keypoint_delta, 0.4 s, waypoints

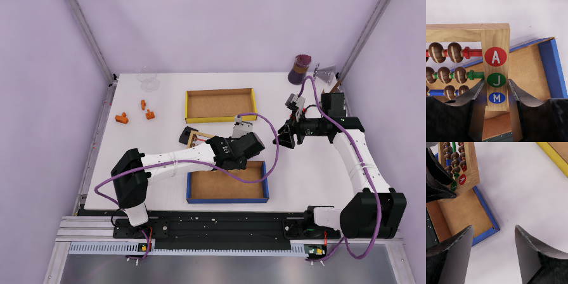R 210 755 451, -82 47 32, 47 24 85, 51. L 72 832 398, 23 77 60, 95 -5 -31, 26. Camera 966, -2 87 49, 100 2 0

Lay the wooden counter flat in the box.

R514533436506513508514493522 L517505489440527485488522464
